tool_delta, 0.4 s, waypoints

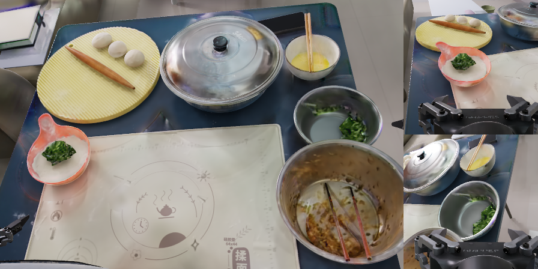R 344 676 450, -49 68 55, 87 42 25, 102. L -515 715 321, 27 58 77, 95 -5 -30, 102. Camera 856, -11 82 56, 99 13 0

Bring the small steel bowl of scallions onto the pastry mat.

R529557606497487512500
